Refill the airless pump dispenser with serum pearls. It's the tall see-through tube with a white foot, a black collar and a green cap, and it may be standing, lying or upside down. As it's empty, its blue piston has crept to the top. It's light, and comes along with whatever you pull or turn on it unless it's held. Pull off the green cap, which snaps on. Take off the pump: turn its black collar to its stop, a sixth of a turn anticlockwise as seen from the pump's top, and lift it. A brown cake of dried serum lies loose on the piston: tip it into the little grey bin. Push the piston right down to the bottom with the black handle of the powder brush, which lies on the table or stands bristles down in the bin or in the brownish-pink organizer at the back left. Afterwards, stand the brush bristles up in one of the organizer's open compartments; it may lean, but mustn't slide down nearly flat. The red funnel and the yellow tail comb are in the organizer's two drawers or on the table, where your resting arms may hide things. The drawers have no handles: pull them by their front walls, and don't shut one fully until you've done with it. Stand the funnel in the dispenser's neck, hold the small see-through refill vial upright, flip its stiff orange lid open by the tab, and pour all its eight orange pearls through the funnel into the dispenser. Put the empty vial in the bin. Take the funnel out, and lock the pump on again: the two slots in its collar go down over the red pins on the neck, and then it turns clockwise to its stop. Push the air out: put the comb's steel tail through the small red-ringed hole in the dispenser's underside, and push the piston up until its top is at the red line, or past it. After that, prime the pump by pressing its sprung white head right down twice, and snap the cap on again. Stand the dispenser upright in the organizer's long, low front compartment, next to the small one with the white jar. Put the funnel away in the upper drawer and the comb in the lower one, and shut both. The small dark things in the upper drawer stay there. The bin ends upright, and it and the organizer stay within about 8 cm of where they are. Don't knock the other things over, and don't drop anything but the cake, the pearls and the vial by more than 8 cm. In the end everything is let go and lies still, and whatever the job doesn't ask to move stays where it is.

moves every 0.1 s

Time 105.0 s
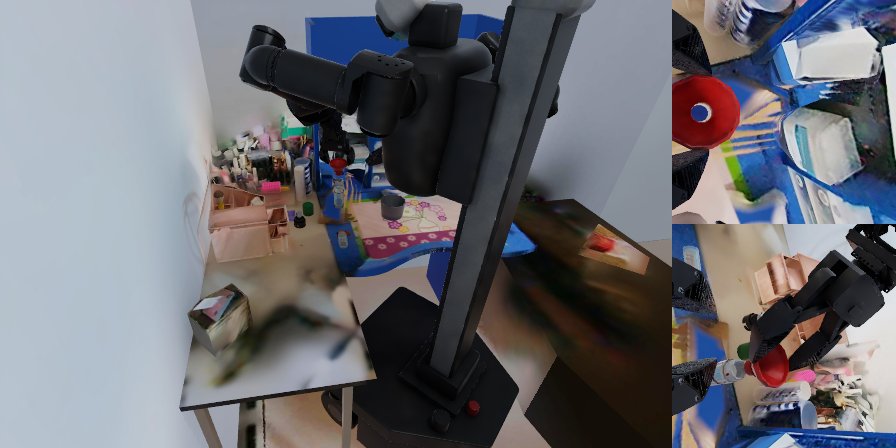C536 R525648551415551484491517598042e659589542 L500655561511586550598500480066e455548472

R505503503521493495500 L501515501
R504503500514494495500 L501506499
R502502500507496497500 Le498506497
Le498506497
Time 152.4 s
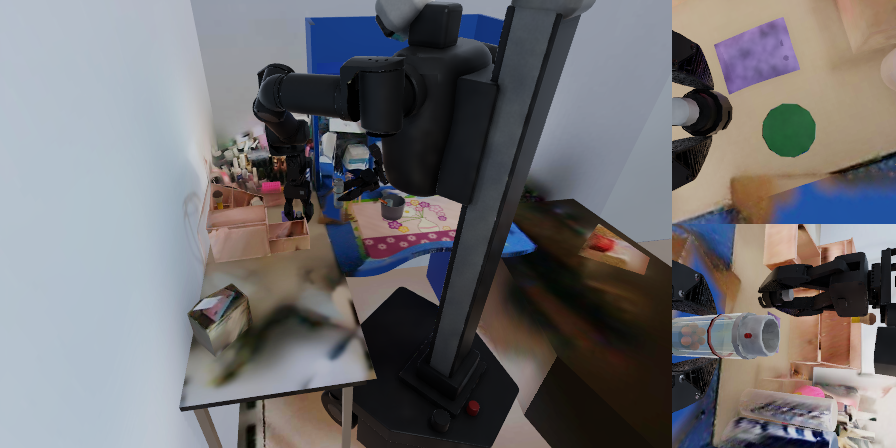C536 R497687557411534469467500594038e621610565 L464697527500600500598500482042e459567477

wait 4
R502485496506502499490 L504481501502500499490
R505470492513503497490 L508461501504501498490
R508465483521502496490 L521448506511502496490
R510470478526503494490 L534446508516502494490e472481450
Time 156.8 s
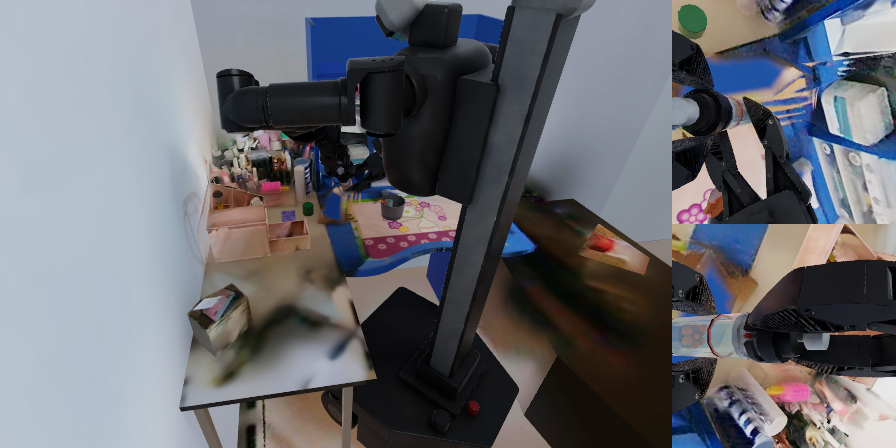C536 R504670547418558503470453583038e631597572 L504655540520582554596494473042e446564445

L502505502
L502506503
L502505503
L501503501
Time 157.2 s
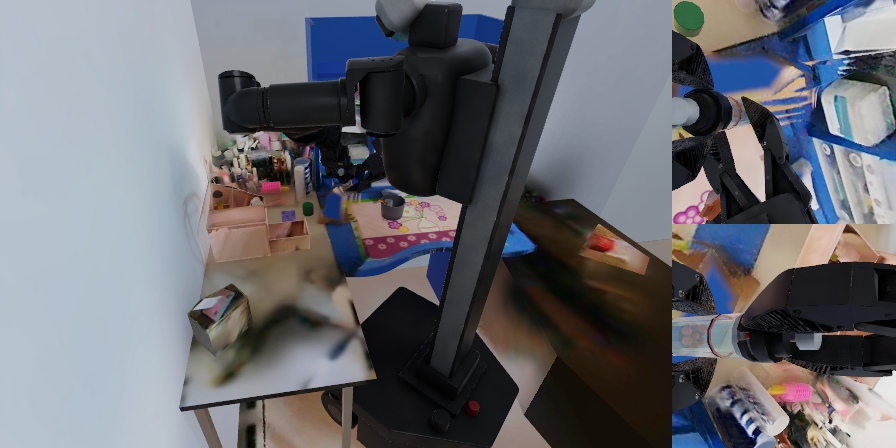C536 R504670548419558504470453583038e631597572 L504657541520581554596494473042e446565447

R499499498
R498499498
R499499498
R499499498
R499498498
R499498498
R499498498
R499498498 L501501500501505502490
R499498498 L501501500502508504490
R499498498 L501500500502509506490
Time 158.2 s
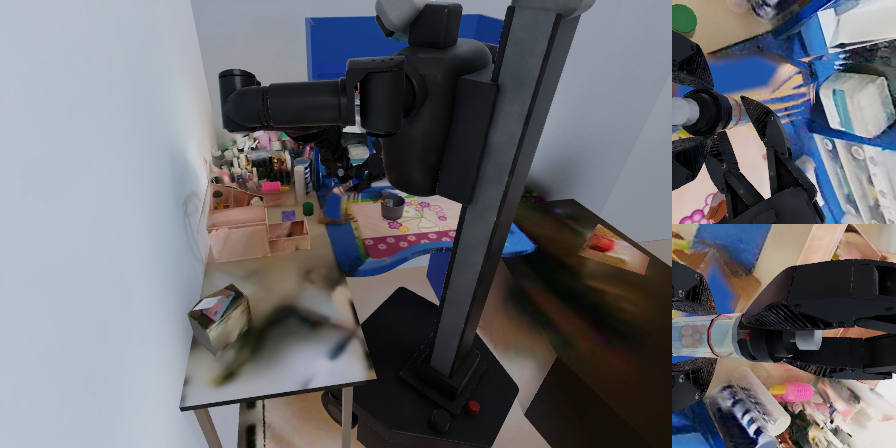C536 R504670548419558504470453583038e631597572 L504657541521581554594499466042e446564447

R498498498 L501500500502509506490
R498498497 L501500500502512508490
R498498497 L501500500503515510490
R498498497 L501500500504517511490
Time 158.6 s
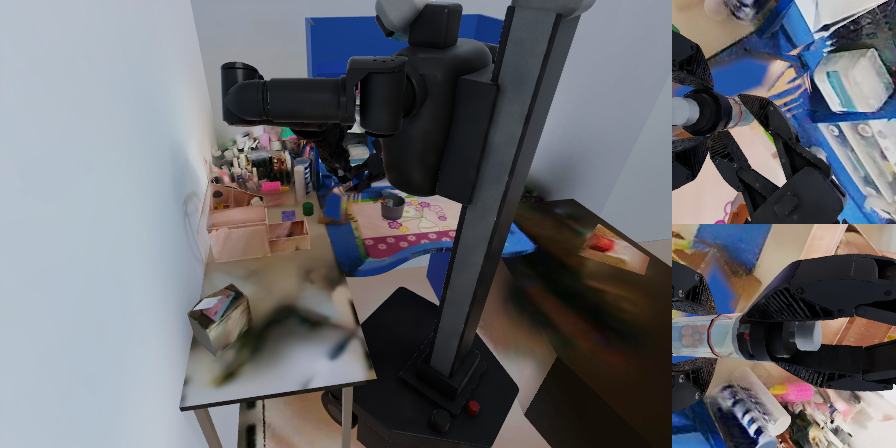C536 R504671548419558504470452583038e631597572 L504657541521582554585512449042e446561450

R498498497 L501500500504517510490
R498498497 L501500500504516510490e500496503
R498498497 L501500499504516511490e501497503
R498498497 L501500499504516510490
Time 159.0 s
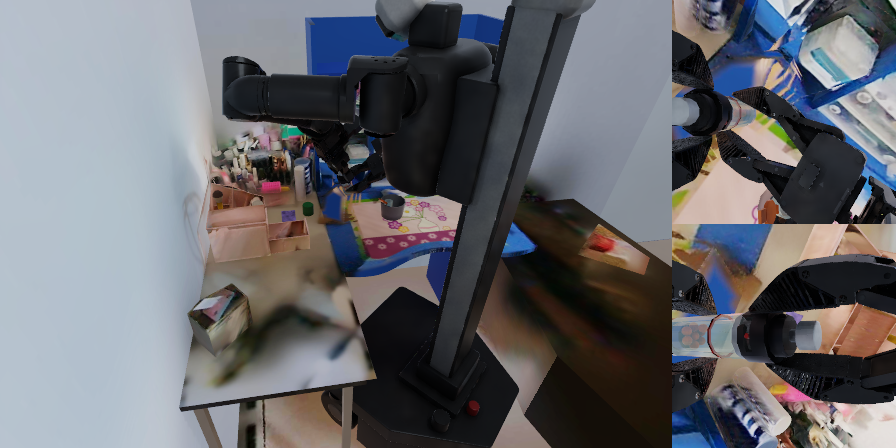C536 R504671548419558504470452583038e631597572 L504657542521582554568528432042e447559452

R498498497 L501500499504516510490
R498498497 L501500499504516511490
R498498497 L501500499504517511490
R498498497 L501500499503515509490
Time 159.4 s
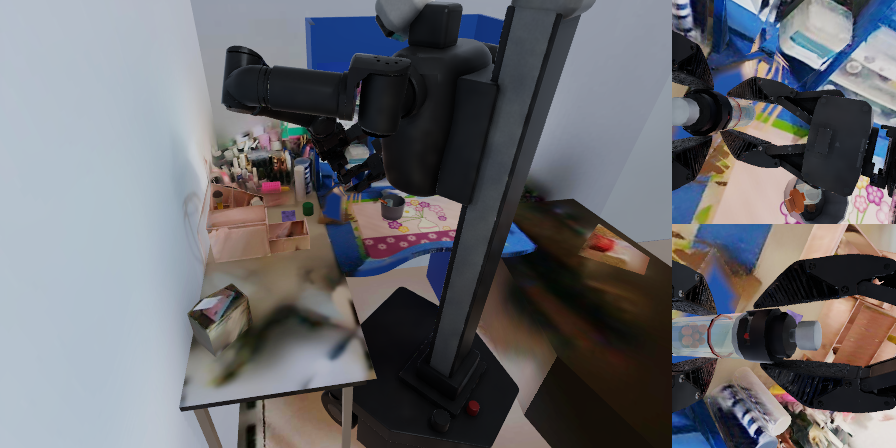C536 R504671548419558504470452583038e631597572 L504657542521581554545541421042e447555454

R498498497 L501500499503513508490
R498498497 L501500499502509506490
R499498497 L501500499501506504490
R499498498 L501500499501506504490
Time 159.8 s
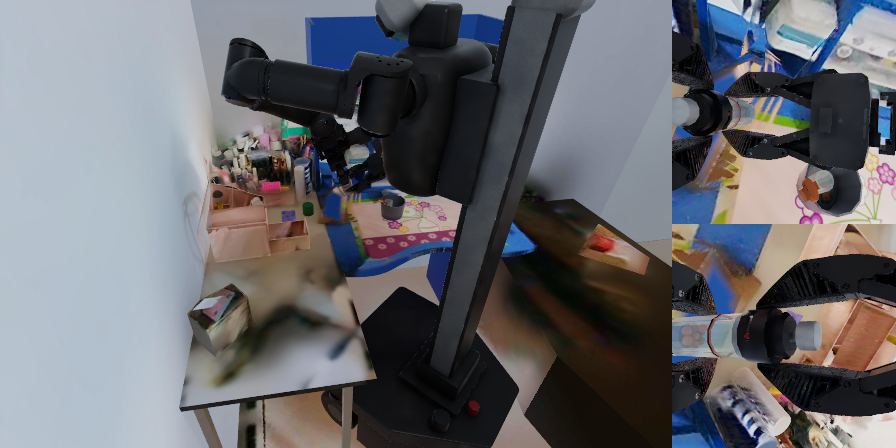C536 R504671548419558504470453583038e631597572 L504657542521582554531547417042e448552456

R499498498 L501500499501506504490
R499498498 L502500499501506504490e500499501
R499498498 L502501500501506504490e500500501
R499499498 L500500500500500500490
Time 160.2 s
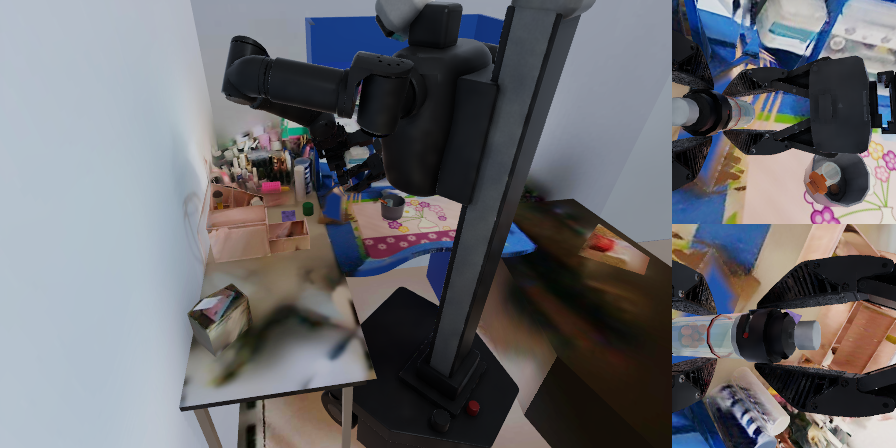C536 R504670548419558504470453583038e631597572 L504657542521582554523549416042e448551456

R499499498 L500500500500500500490
R499498499
R499498499 L500499500
R499498499 L500498499
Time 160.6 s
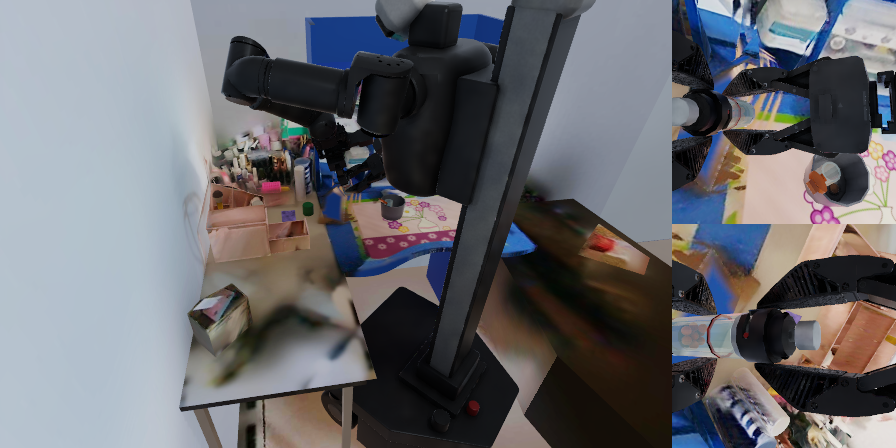C536 R504670548419558504470453583038e631597572 L504657541521582554523549416042e448551456

R499499499
hold
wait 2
L500500500500500500519
L500500500500500500519
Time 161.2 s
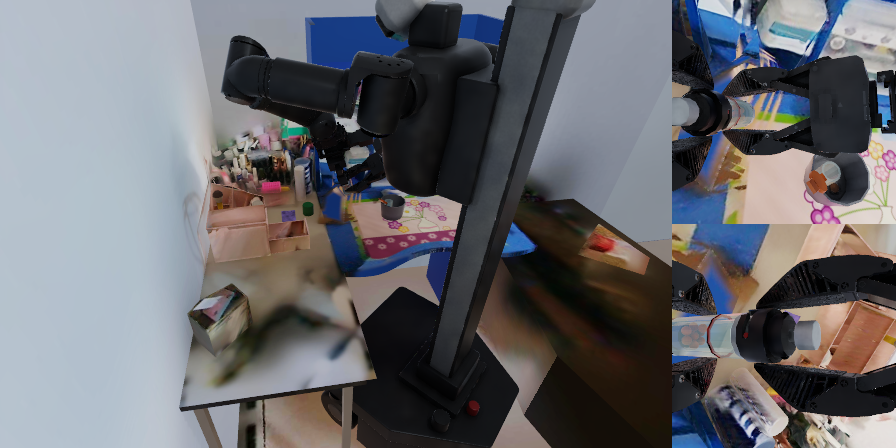C536 R503669547418557503470453583038e631597572 L504657541521582554523549416047e448551456

L500500500500500500517
R503505505 L500500500500500500508
R503504504
R502503503
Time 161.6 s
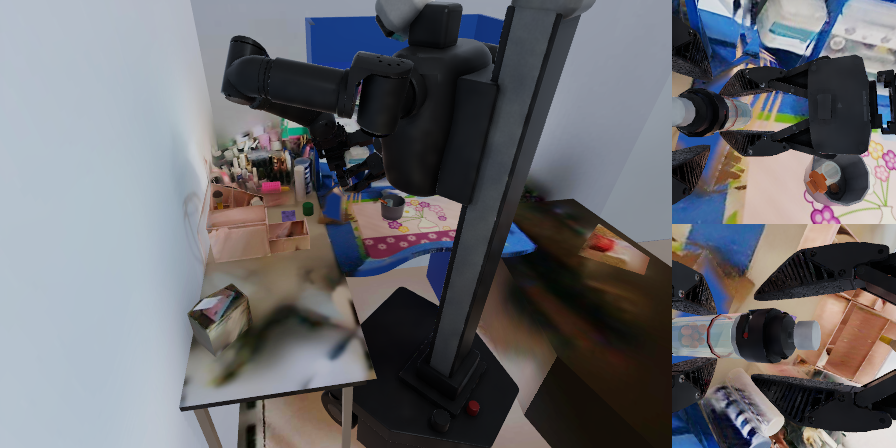C536 R503669547418557503470453583038e631598572 L504657541521582554523549416060e448550455

R502502503
R502502502
R501502502 L496484490
R501502502 L492468479
R501502502 L488465476498496499462
R501502502 L486470476496492497462
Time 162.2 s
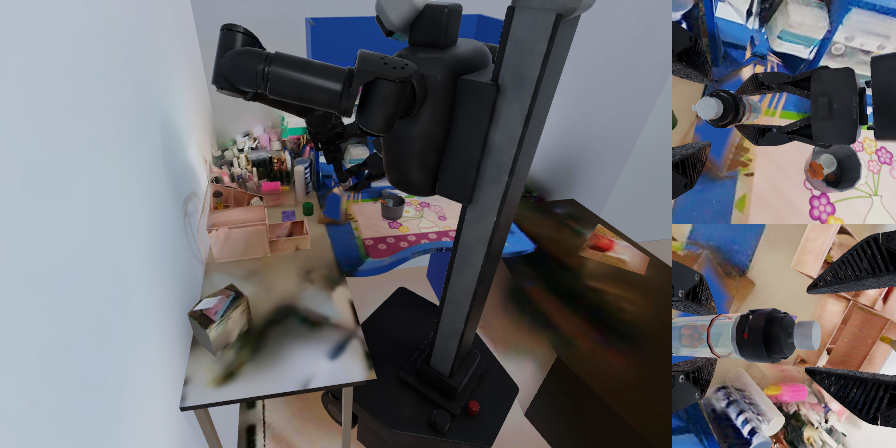C536 R503669547418557503470453583038e631597572 L501647533520583552527546416044e446545446

R501502502 L485488483493482493470e496505475
R501502502 L484505488490473491487e496520490
R501501501 L487513490490470490500
L487512493491470490500
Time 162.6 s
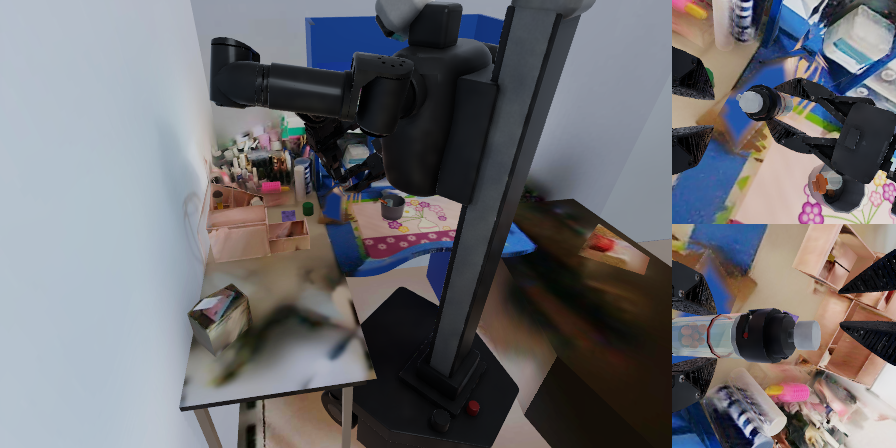C536 R504670547418558503470453583038e631598572 L495649526512588546563529428023e445549441

R499497498486510500490 L485513492491469491500
R498493497471520501490 L484513492491469492500
R496490496466524502490 L484514491491469493500
R498493498467524501490 L484515491492468493500e500523496
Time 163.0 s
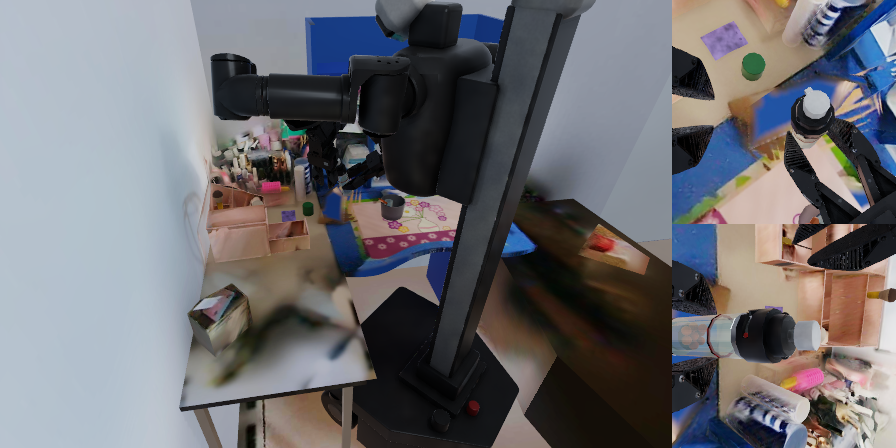C536 R502666545418558502496490599038e633600568 L488655521503593537592512462023e445556441

R498493497467524501490 L485515491493468494500e500525492
R499493497467524501490 L485515490494467494500
R499494497466524502490 L486516489495467495500
R499495496466524501490 L485517487494467496500
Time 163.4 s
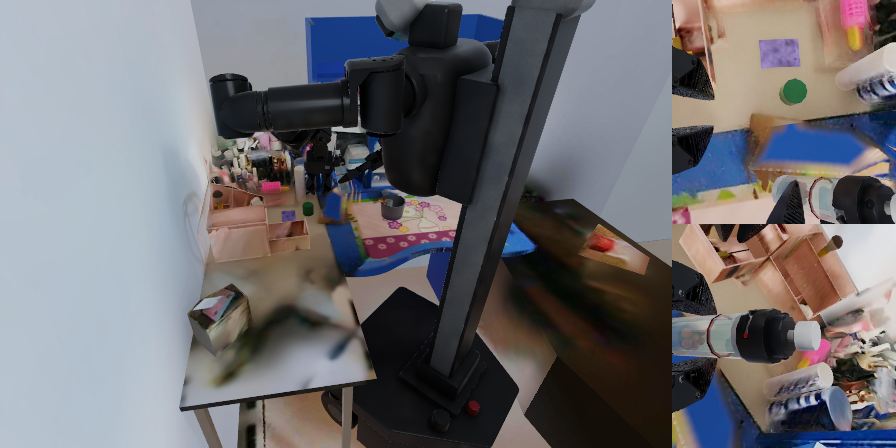C536 R500662544418557503529538588038e636604560 L482661517494596529600504509023e445565437

R500496496466523500490 L486518485495467496500
R499493495466523501490 L485517486496466497500e504524483
R499494496467523501490e507515465 L487517484496466498500
R499494493468522501490e505516462 L488516487498467498500
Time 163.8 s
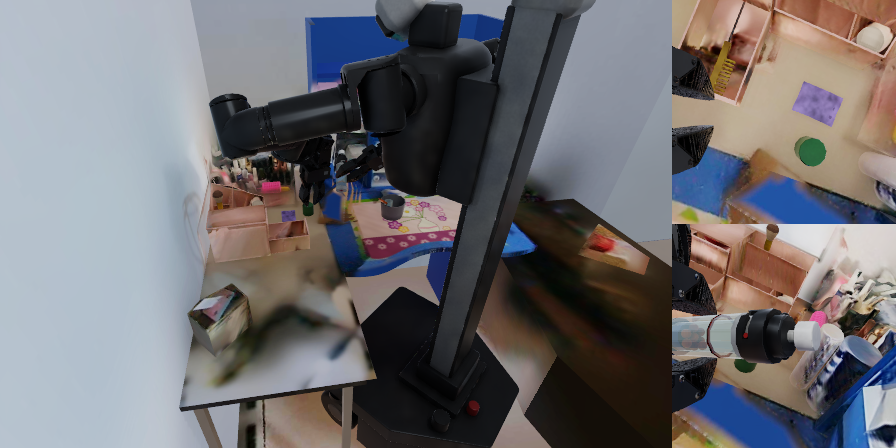C536 R499659543418557502552572546038e638610549 L475667512485597518583502556023e447574432

R499494495471520501490 L489516487499467499500
R499495494474517501490 L489516486499466500500
R500496495480513501490 L491516486499467501500
R500497495486510500490 L489515487500467502500
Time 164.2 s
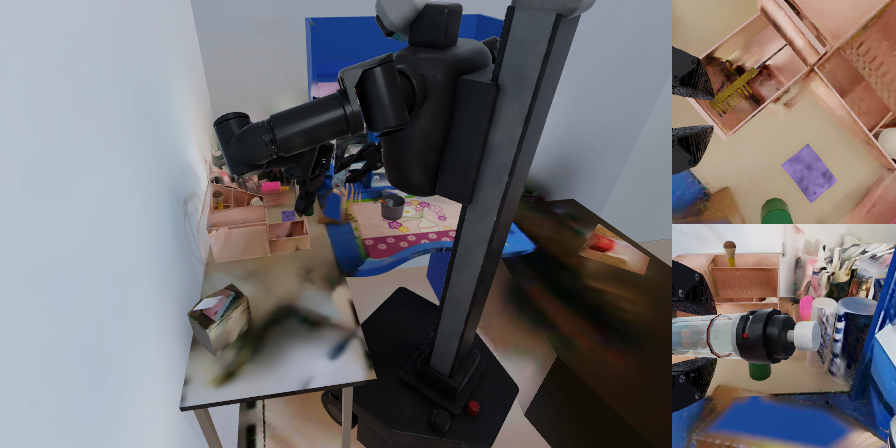C536 R498657541418557502557582507038e639614539 L469674506476597507545504589023e449582429

R501499497493505500490 L490515488501468502500
R501499496497501500490 L491516488502468503500
R501501498 L491516489502470504500
R501501498 L492515490502472504500
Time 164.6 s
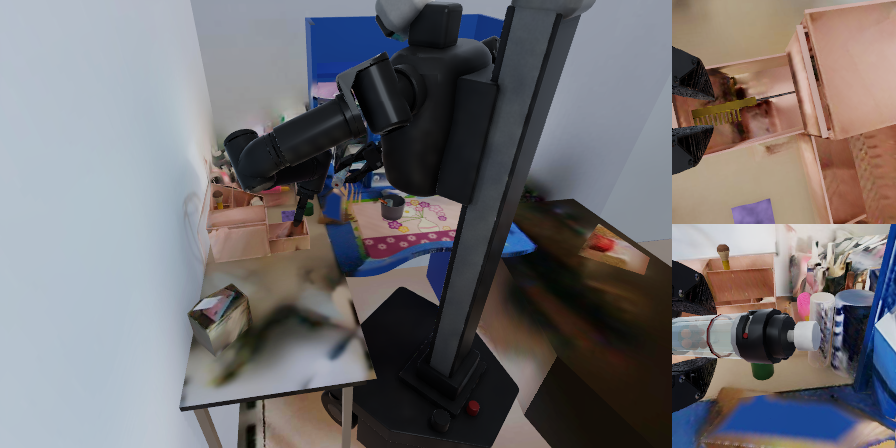C536 R498657541418557503557582502038e639615536 L463679501469595497500503600023e453591431

L493512493503477504500
L495509494502483503500
L499505497501491501500e500499511
Le497494509
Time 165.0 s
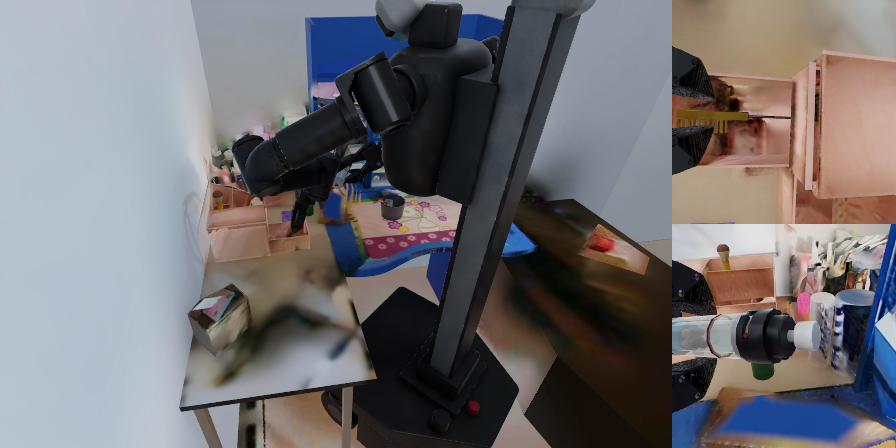C536 R498657541418557502557582502038e639615536 L462683498467594492478500598023e455595434

L499499502
hold
hold
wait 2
L493509500
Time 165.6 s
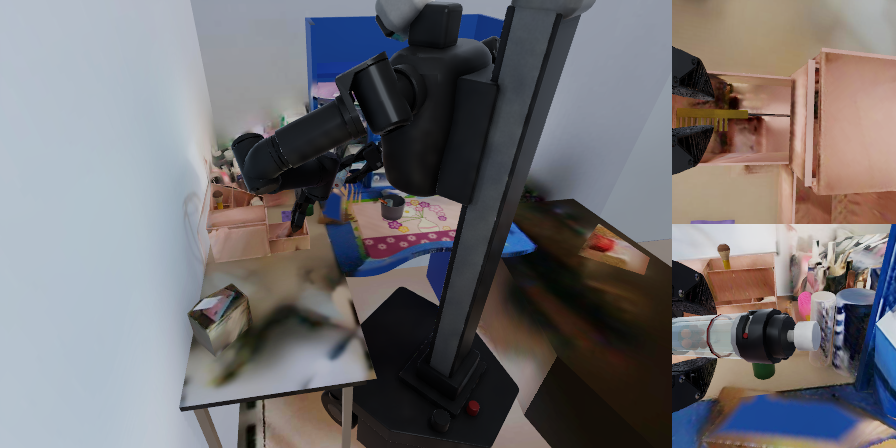C536 R499657541418557502558582502038e639615536 L461683499467594493479500598023e455594434

L486519498
L482524495
L483524495499500501500e500500501
L488521497e500500504
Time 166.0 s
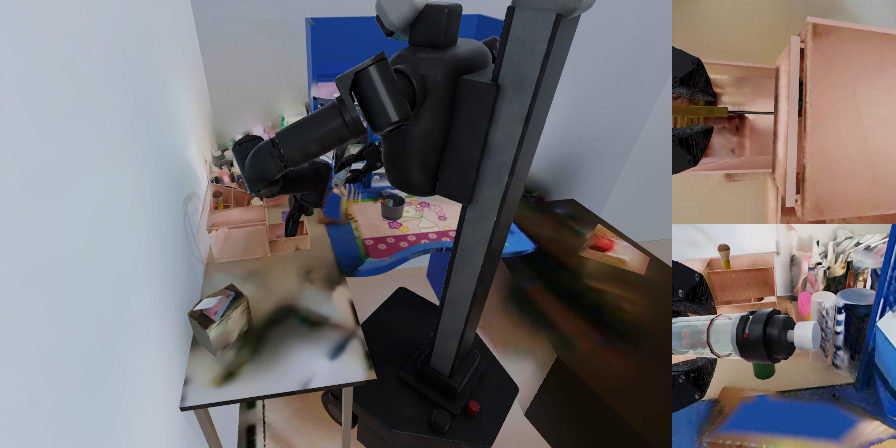C536 R499657541418557502558582502038e639615536 L455692498466594493479500598022e455595434

L492517498
L496510499500500500478
L499504499500500500478
L500500500500500500485
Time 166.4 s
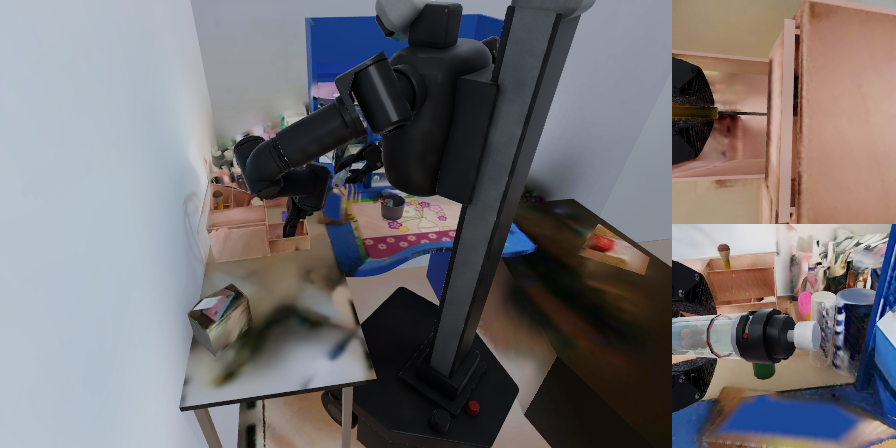C536 R499657541418557502558582502038e639615536 L454696498466594493480500598010e456595433

L500500500500500500491
L500500500500500500491
L500501500500500500491
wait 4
L499490499502500491490
L499481499504500481490
L493469500505499480490
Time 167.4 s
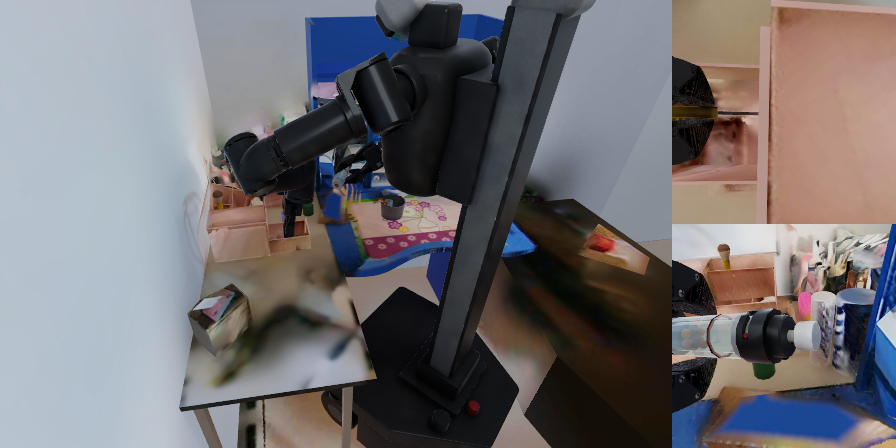C536 R499657541418557502558582502038e639615536 L455692496484599495480501598011e453591427

L491464504505499482490
L507471508503499491490
L521480510
L539478509500501501490
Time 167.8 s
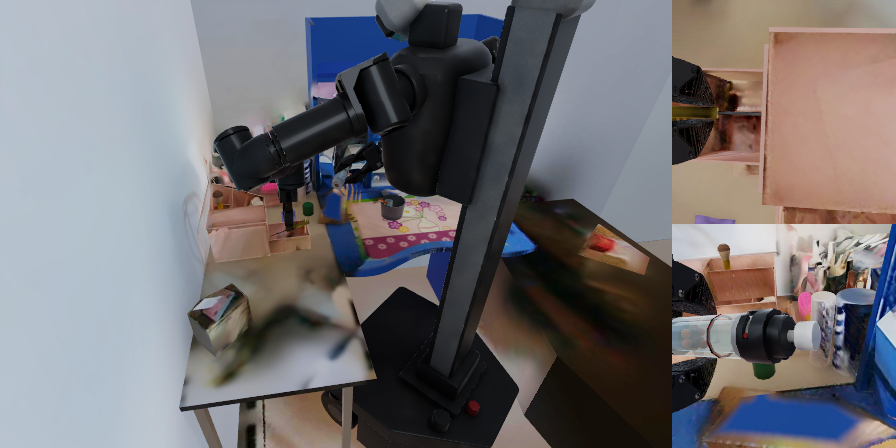C536 R499657541418557502558582502038e639615536 L460681499494600498478500598011e451585422

L537471507500501502490
L529467506502509501490
L522468504503517500490
L513480500505525500490
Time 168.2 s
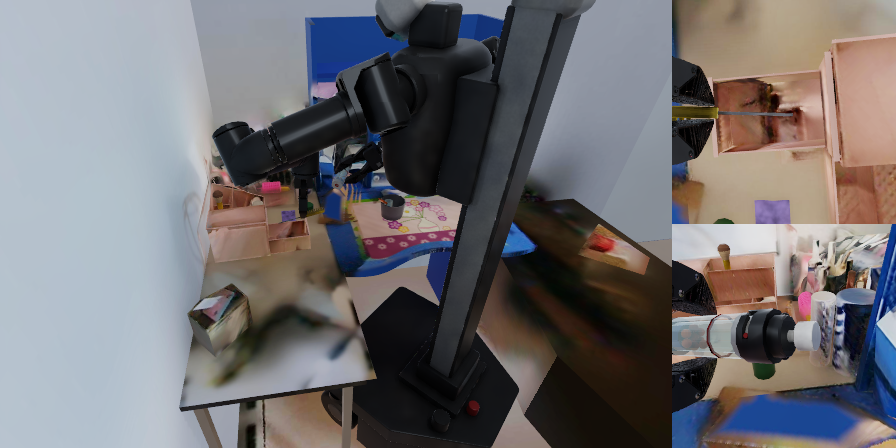C536 R499657541418557502558582502038e639615536 L471670501494600503496497600011e450583422

L511491499507532499490
L509497496507533499490
L508496497507532500490
L507497497508532502490
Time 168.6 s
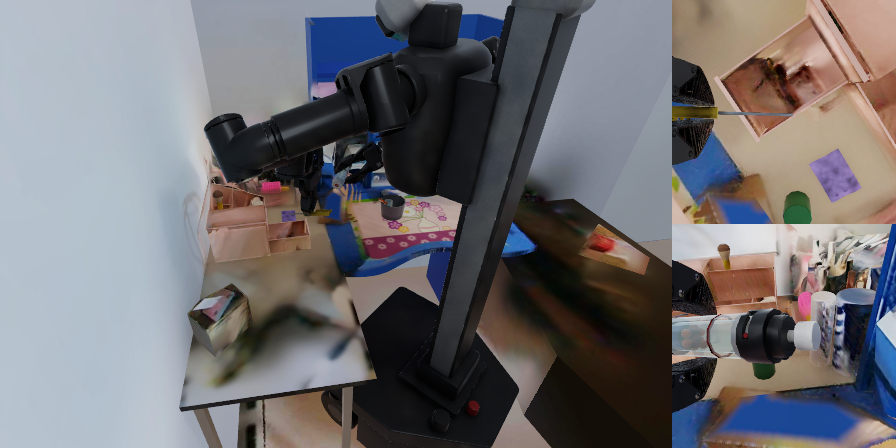C536 R499657541418557502558582502038e639615536 L477668501499599516544486588011e450576414

L507497498509533503490
L508497496509532504490
L507497498509532505490
L509497498510532505490
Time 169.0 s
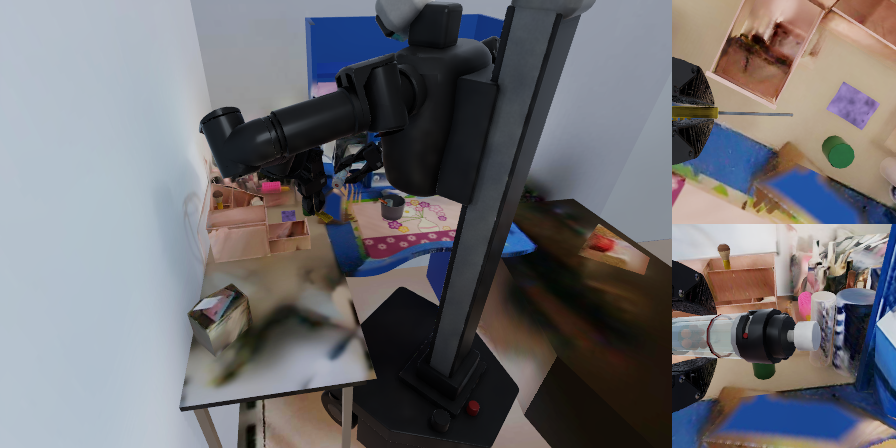C536 R499657541418557502558582502038e639615536 L481667501505595530582479554010e450572410

L509497498510531506490e504499489
L510496497511531508491e505501488
L512495500512531508491
L512496498512530509491
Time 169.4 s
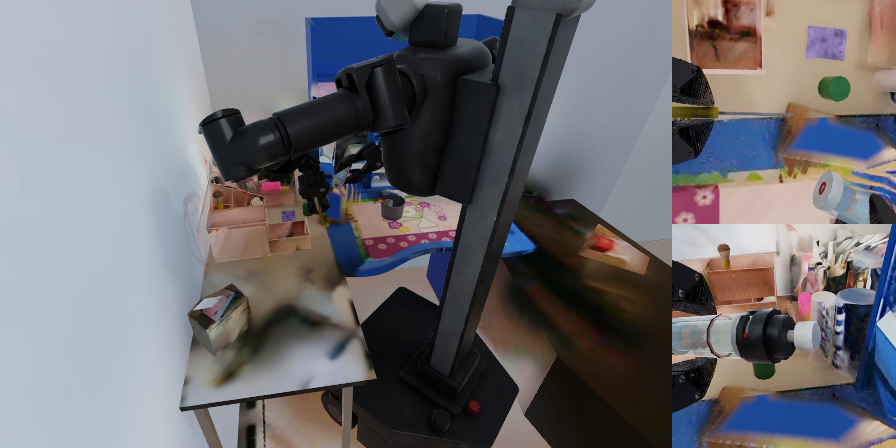C536 R499657541418557502558582502038e639615536 L485666500511590542599485507010e452571405

L512496498513530510491
L515495502511526509491
L517495508509521508491
L514494516505512504491
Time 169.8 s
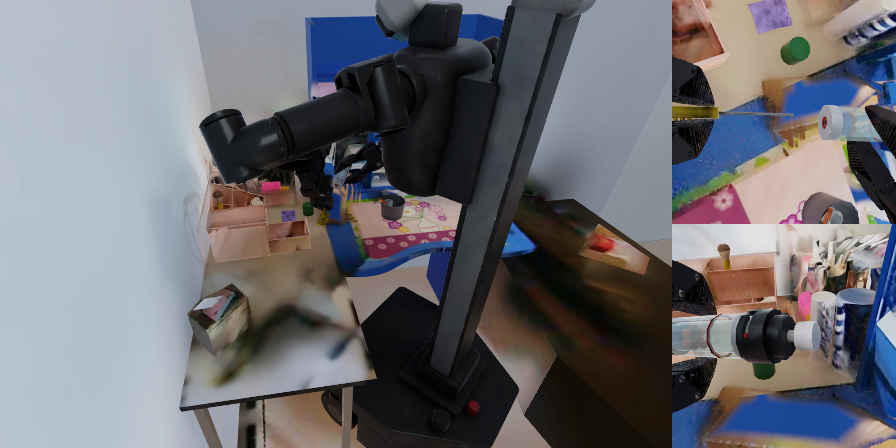C536 R499657541418557502558582502038e639615536 L490664503515585550596499472010e453571403

L513495520501504500491
L504495516
L499497508e500505503
L498499502e502504498
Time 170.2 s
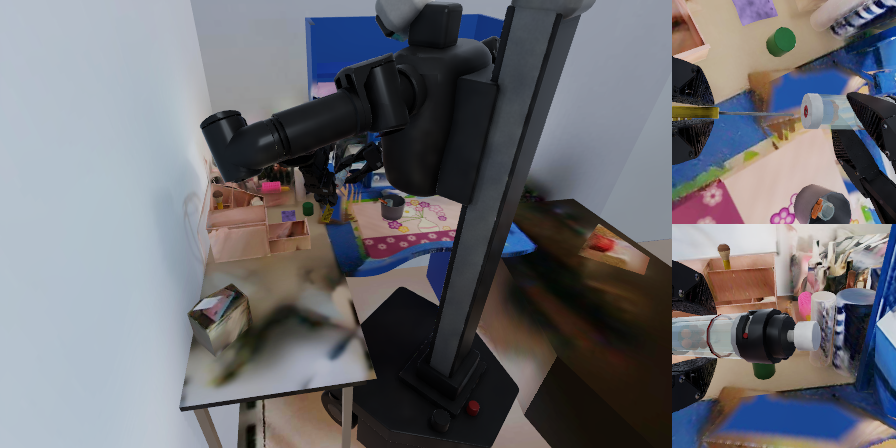C536 R499657541418557502557582502038e639615536 L492663507516585550595500470011e451573407

hold
hold
hold
L500498503
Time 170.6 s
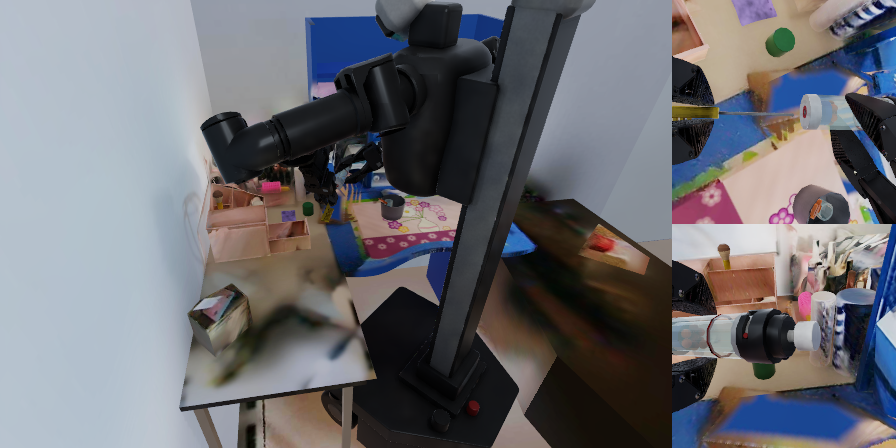C536 R499657541418557502558582502038e639615536 L492663507516585550595499470011e452573407

L500497506
L499496508
L498496507
L498497504
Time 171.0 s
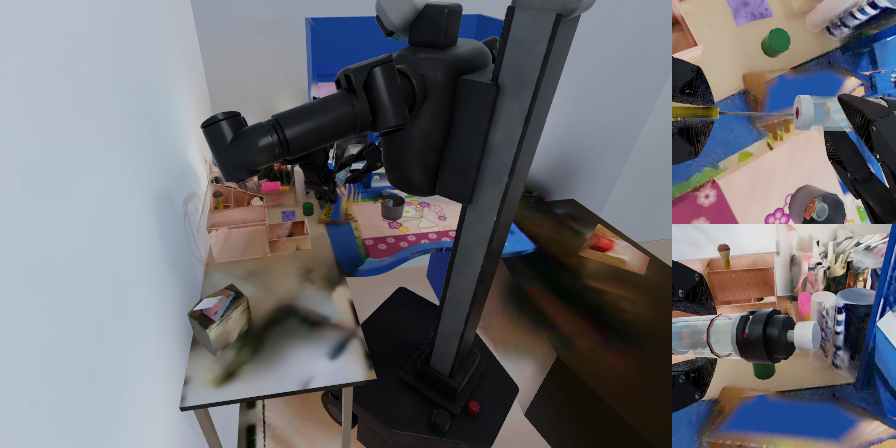C536 R499657541418557502557582502038e639615536 L492662509516585550595499470011e451573409

L499498503
L499499502
L499499502
hold
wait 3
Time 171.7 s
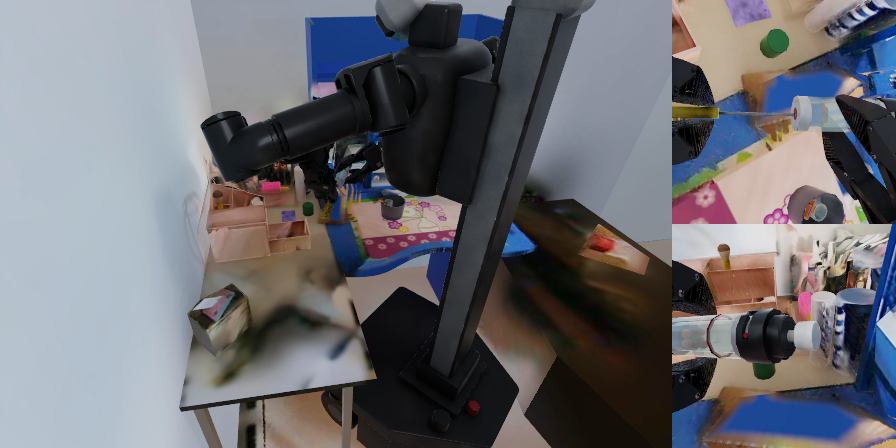C536 R499657541418557502557582502038e639615536 L492662510516585550595499470011e451573410

hold
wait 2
L500499503
L501499505
L501499504
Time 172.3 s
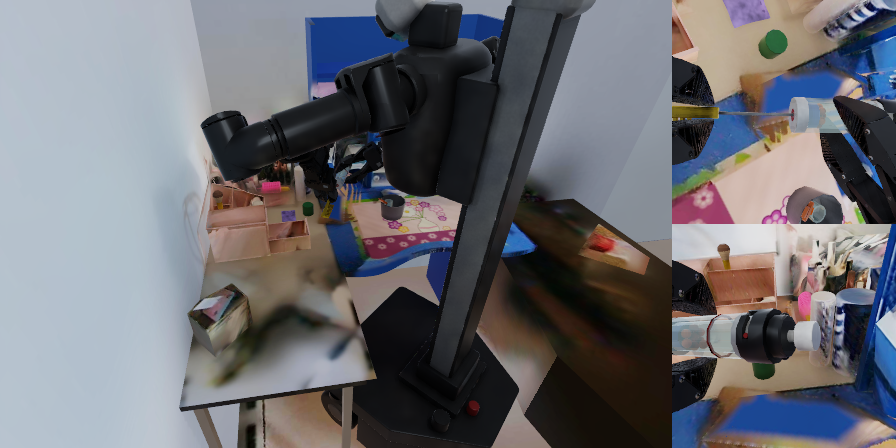C536 R499657541418557502558582502038e639615536 L492662511516585550595500470011e450574411

L502498505
L502497508
L500500500
L500500500500500500490
